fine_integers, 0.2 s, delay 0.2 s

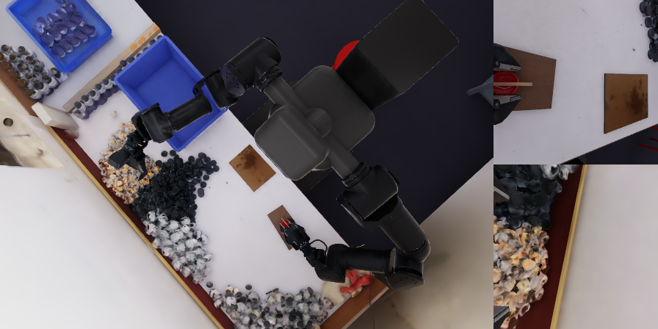R 560 -343 153, 77 19 -60, 26 -97 2, 107. L 221 246 36, -3 -61 -79, -100 4 0, 29. Camera 220 -10 1418, -3 -4 -100, -75 67 0
55991,-34349,15328,-27029,-3652,-13455,10660,22127,24643,3560,18030,-18650,6158,2851

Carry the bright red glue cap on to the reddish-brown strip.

55991,-34349,15328,-27029,-3652,-13455,10660,22631,25760,2908,18086,-18668,6213,2165
